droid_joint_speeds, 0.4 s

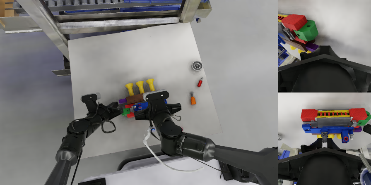R joints 61 101 -73 -45 54 84, 296 -1 98, 66 2 -75, -2 100 0, 12. L joints -9 89 -38 -77 25 58, 326 152 32, 48 -51 -71, 15 85 -50, 0. Camera 161 84 750, 27 -6 -96, -19 -98 1

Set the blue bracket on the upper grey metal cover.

[0.00, 0.00, 0.08, -0.07, -0.04, 0.08, 1.00, 0.00, 0.00, 0.00, 0.00, 0.00, 0.00, 1.00]
